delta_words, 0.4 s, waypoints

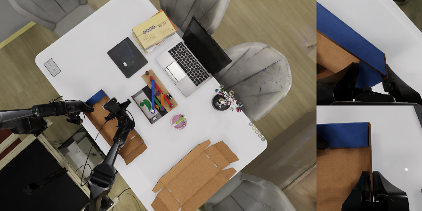R -244 1034 93, -45 75 48, 77 6 64, 3. L -397 1029 92, 20 97 16, -95 14 29, 37. Camera 1063, 0 100 9, 100 0 0

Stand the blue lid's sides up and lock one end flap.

R left 3 up 8 tipaway 1 cw 1 tipleft 1 close 3 L left 5 up 1 away 3 ccw 1 tipleft 2 close 26
